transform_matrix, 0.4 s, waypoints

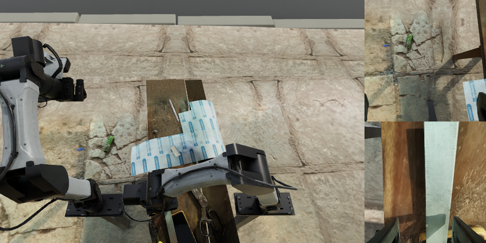R -12 62 37, 0 2 -100, 25 -97 -2, 48. L 280 359 302, 45 1 -89, 3 -100 0, 98. Camera -180 -7 873, 53 0 -85, -1 -100 0
right matrix: 0.969 0.247 0.000 -0.012 0.247 -0.969 0.022 0.062 0.006 -0.022 -1.000 0.037; gripper: 0.048
left matrix: 0.893 0.026 0.450 0.280 0.022 -1.000 0.013 0.359 0.450 -0.002 -0.893 0.302; gripper: 0.098

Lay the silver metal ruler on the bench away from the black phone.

right matrix: 0.967 0.256 -0.002 -0.011 0.256 -0.967 -0.009 0.052 -0.004 0.008 -1.000 0.024; gripper: 0.047
left matrix: 0.892 0.026 0.451 0.280 0.022 -1.000 0.013 0.359 0.451 -0.002 -0.893 0.302
